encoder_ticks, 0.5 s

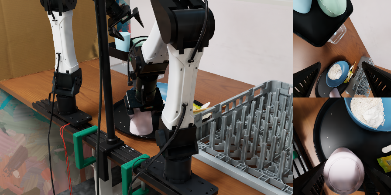R joints 67 81 35 -15 3 3, 136 31 64, 24 43 -87, 88 -47 1, 66. L joints 24 88 80 -52 27 -31, 373 342 245, 60 -21 -77, 53 -61 58, 94. Camera -522 -701 546, 63 67 -40, 73 -68 -1
2807,2972,2448,1876,2077,2081,66,2323,3054,2955,1462,2356,1699,94

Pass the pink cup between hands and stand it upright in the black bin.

2807,2972,2448,1876,2077,2081,40,2263,2919,2794,1561,2505,1497,94
